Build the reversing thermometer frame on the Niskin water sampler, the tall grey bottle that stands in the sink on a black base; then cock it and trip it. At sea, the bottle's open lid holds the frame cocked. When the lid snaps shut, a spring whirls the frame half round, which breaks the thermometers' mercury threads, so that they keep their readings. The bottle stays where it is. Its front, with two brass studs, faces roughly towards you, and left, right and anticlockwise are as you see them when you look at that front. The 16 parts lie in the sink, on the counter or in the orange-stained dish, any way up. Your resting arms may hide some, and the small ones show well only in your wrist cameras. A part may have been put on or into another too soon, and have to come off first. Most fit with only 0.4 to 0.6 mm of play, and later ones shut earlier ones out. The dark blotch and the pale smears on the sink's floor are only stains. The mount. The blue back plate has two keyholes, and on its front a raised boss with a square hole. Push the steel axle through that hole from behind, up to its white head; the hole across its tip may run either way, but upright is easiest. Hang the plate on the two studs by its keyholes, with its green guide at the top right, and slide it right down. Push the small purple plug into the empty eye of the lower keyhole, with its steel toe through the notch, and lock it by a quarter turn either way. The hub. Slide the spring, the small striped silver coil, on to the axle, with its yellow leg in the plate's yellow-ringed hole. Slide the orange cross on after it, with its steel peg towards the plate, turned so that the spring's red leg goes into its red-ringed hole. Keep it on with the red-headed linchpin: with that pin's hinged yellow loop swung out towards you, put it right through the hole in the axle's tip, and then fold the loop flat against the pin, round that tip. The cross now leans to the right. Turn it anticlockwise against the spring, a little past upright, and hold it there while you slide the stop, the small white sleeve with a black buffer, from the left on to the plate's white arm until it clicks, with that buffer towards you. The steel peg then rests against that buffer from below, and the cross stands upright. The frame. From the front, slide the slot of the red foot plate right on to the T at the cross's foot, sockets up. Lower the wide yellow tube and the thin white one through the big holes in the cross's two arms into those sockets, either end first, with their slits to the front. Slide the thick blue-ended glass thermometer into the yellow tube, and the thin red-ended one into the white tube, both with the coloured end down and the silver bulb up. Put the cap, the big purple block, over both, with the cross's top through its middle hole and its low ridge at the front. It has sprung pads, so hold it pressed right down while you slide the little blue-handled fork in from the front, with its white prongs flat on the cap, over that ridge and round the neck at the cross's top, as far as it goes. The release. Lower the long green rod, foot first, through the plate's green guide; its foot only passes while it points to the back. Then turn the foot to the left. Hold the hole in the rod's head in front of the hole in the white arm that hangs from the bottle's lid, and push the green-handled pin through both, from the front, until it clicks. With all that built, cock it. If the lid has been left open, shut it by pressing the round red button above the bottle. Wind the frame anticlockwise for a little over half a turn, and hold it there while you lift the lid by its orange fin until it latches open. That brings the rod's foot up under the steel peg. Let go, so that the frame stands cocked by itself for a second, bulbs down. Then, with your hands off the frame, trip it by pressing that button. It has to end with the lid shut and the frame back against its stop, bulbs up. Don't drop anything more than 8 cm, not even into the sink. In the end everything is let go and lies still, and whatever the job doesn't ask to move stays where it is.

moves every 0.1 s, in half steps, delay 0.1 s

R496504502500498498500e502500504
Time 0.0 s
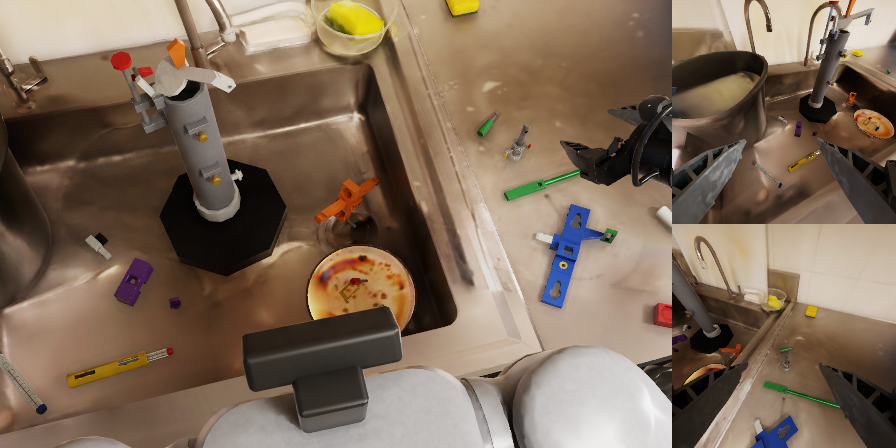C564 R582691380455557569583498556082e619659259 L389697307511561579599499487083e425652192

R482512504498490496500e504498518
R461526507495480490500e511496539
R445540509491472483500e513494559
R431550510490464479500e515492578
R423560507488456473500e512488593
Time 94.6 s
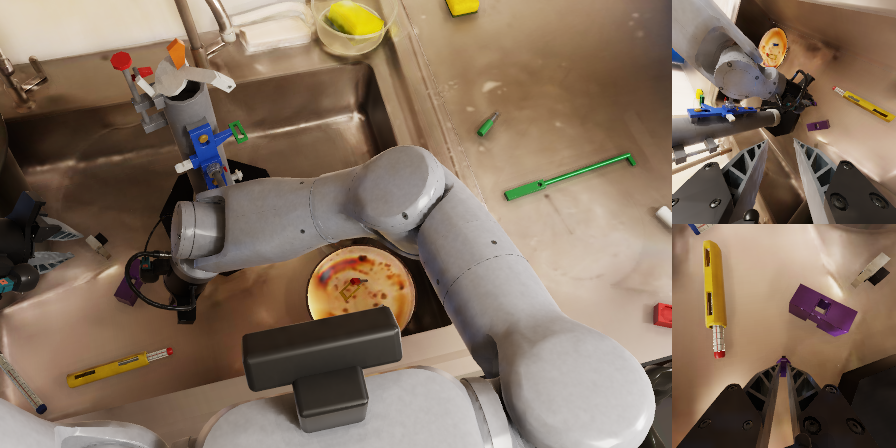C564 R433774347462592495487500599005e523672341 L415708343547579540452560436029e414595277

hold
R502486500
R504472500
R502452504
R504440504
R502458504
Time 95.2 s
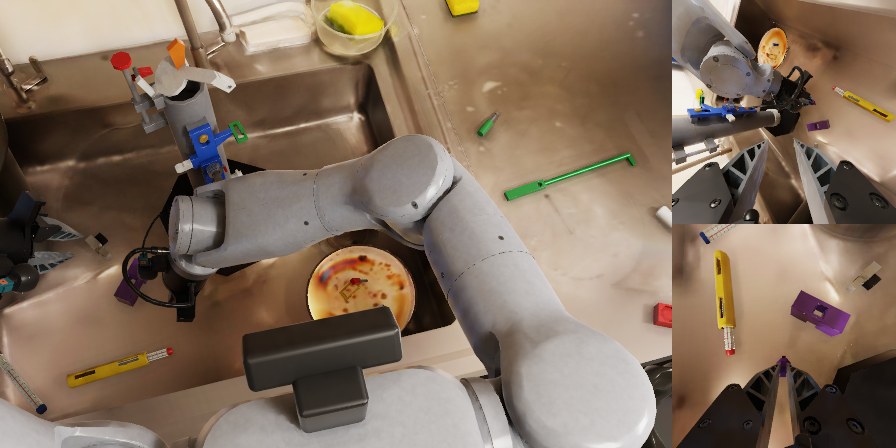C564 R434767346463593495487500599005e525669342 L415708343547579540452560436029e414595277

R499482506
R500498502
R500498502
hold
R504482504510490495496
R509468509521480490496
R505458508527476488496
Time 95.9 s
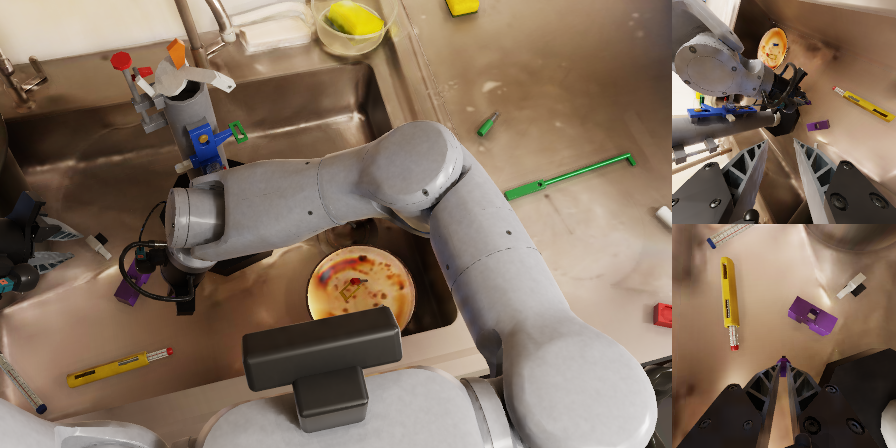C564 R435762348466594499480494598005e525663344 L415708343547579540452560436029e414595277

R507458511527474486496
R507456511527474486496
R507456511527474488496
R507458509527474488496
R509460509527476486496e469432483
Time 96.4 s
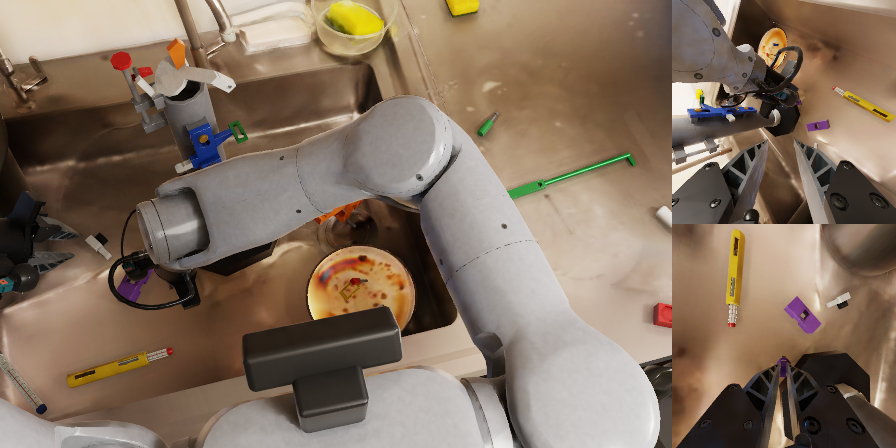C564 R438752351476596516458475587005e520649343 L415708343547579540452560436029e414595277

R509460509527476486496e468432477
R507456513529474486496
R509458511527474486496
R509460509527474486496
R511460511527474484496
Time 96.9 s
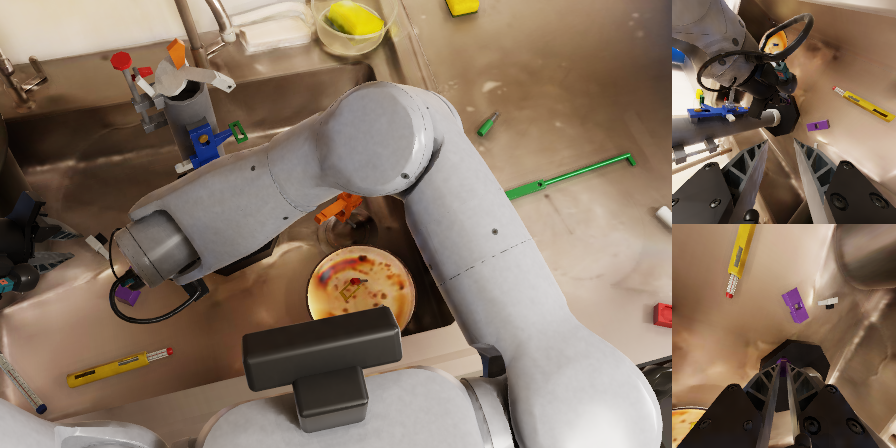C564 R440742353482592534437462568005e514635338 L415708343547579540452560436029e414595277

R509460509527476484496
R509458511527476486496
R509460509527474486496
R511460511527474486496
R511460509527476486496
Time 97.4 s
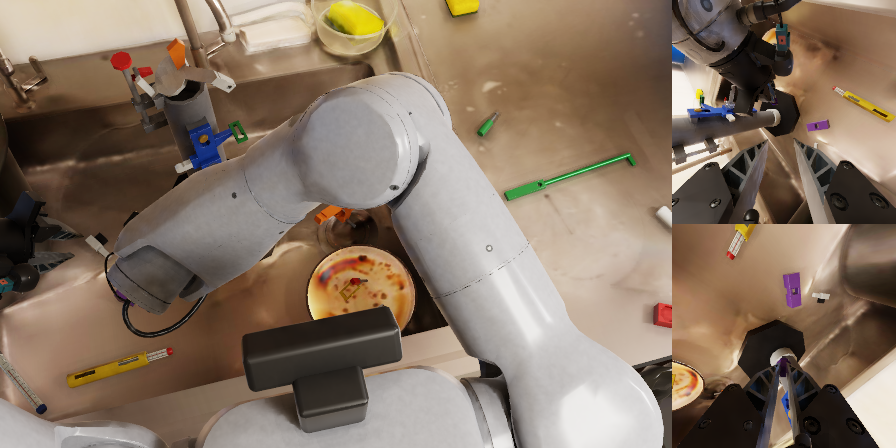C564 R443733356483584552419458542005e509624330 L415708343547579540452560436029e414595277

R513460511527476484496
R515462511527476484496
R519466516527476486496
R522472520527476486496
R526484526527476484496e497488488
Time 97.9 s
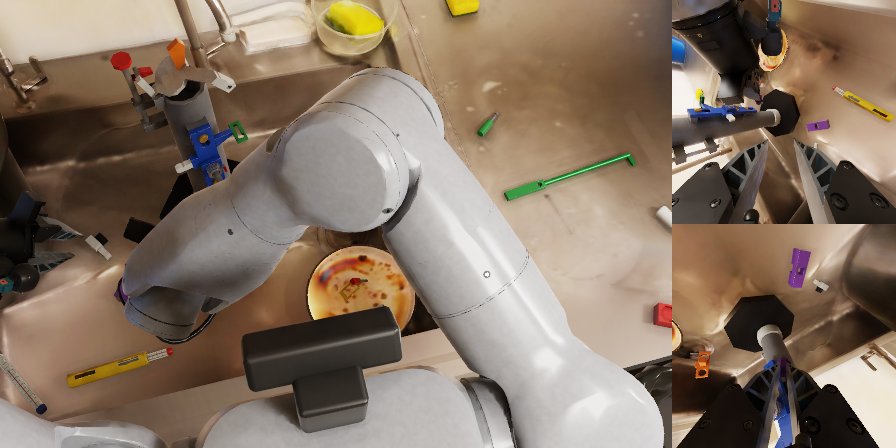C564 R447724359480572567408462514005e506616323 L415708343547579540452560436029e414595277

R530496527527476484496e496500496
R532514523525478486496
R528524521525476486496
R527530516525476484496
R527534516525476484496
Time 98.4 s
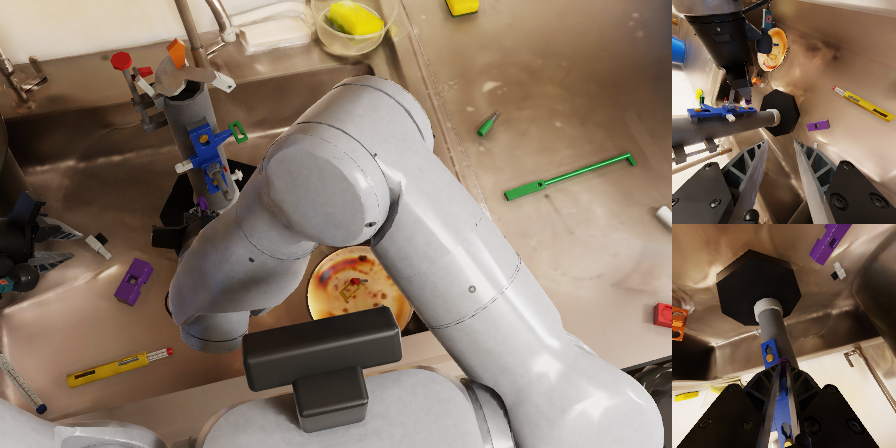C564 R452725367472555578405474484005e503618321 L415708343547579540452560436029e414595277

R527538514523476484496
R527538516516476481496
R519524508507488489496
R512510501
hold
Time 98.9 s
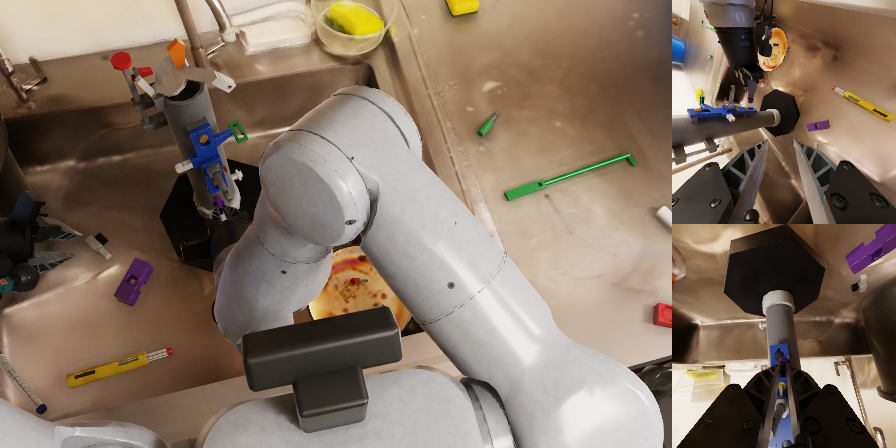C564 R457731370465549580406487467005e502625324 L415708343547579540452560436029e414595277

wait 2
R500502498e500502502
R498506498498498498496e503504506
R497510494e507506511
R497512492496496498496e513510517
R493514489494494497496e516512521
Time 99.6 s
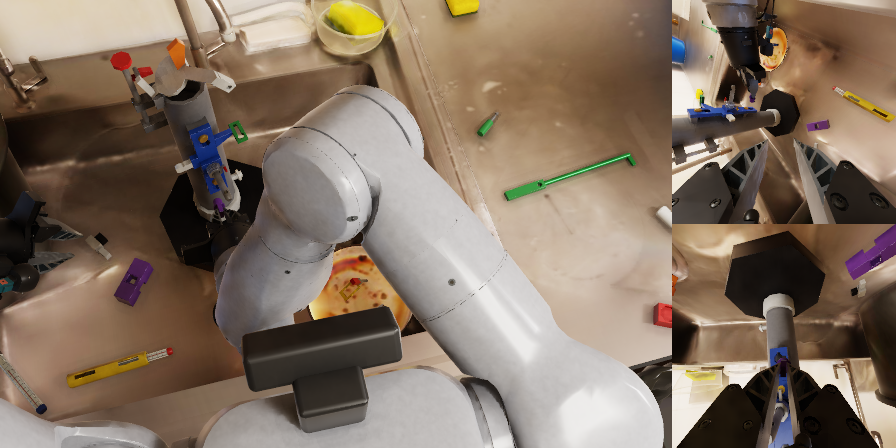C564 R456733368464551578407489464005e504627327 L415708343547579540452560436029e414595277

R495516492494494497496e520516526
R497518490496494498496e522520528
R499520492496494496496e525524530
R497520492496494496496e527526532
R498516496500494498496e531530533
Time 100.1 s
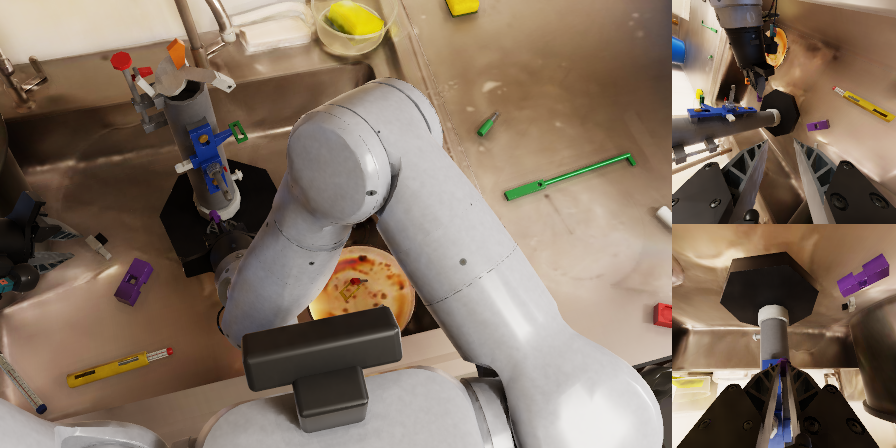C564 R455737366460554574410491458005e509631333 L415708343547579540452560436029e414595277

R500514498500494498496e533532533
R504512502502496498496e535532533
R505508508504496498496e535534531
R507508511506496499496e538536529
R509502515508498501496e538538525
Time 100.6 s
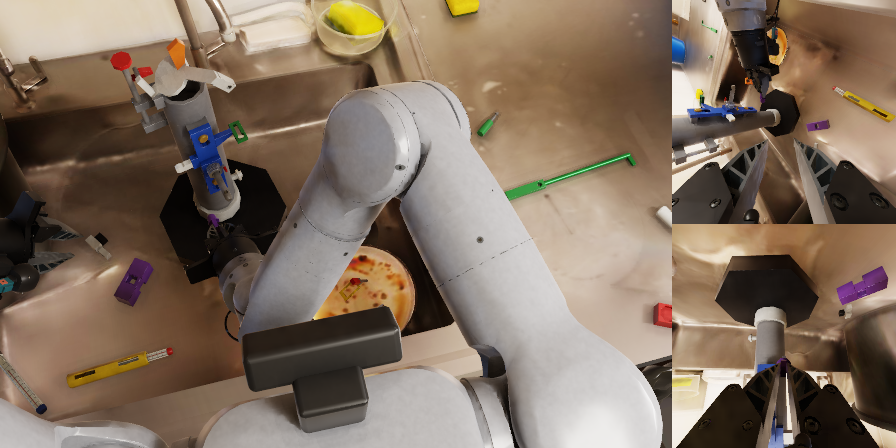C564 R455739367456550574413496451005e518640341 L415708343547579540452560436029e414595277

R513500515508502501496e536538523
R515498517510502501496e534536519
R515498517510502503496e533536517
R517498517510504503496e531534515
R515496517510504503496e529530513
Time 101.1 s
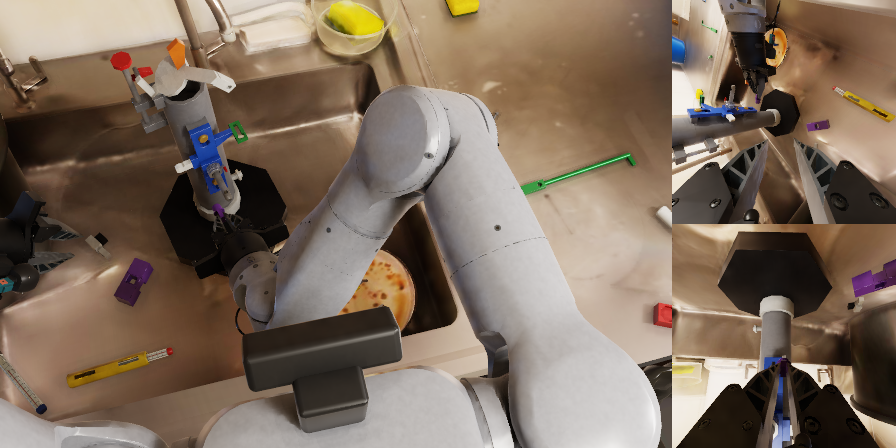C564 R457737370455542579413499451005e525647345 L415708343547579540452560436029e414595277

R515494515508504503496e525524510
R515496513506504501496e521518508
R511496509506502501496e516514505
R506498505e510510503
R504500504e504504500
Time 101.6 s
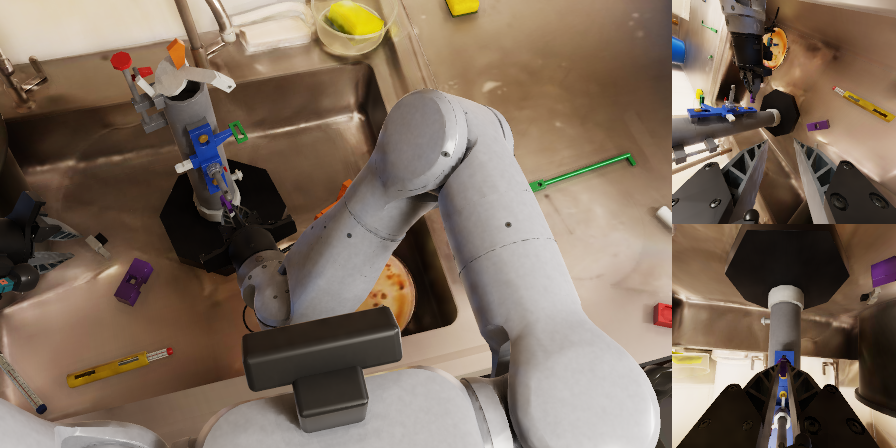C564 R459736373456537582412501453005e529652347 L415708343547579540452560436029e414595277

hold
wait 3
R497500506
R495500510
R495500512
R495500510e518518504
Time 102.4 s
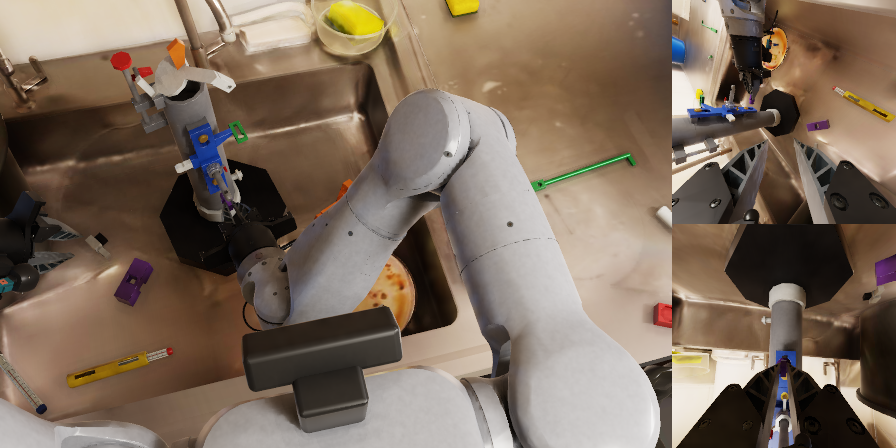C564 R458736375456537582412501452005e531653347 L415708343547579540452560436029e414595277

R495500510e522520506
R499502512
R499502508
R498500502
hold
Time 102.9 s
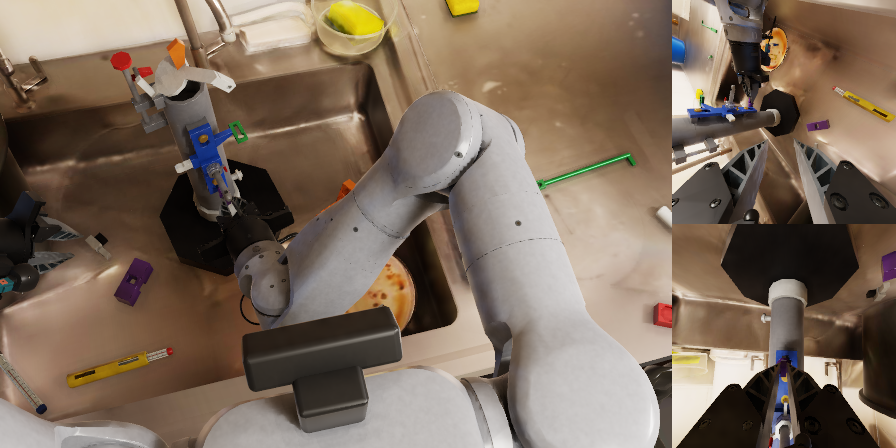C564 R458736376456537582412501453005e533655348 L415708343547579540452560436029e414595277

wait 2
R496500498
R494500497
R494500499
Re506512501
Re508512501
hold
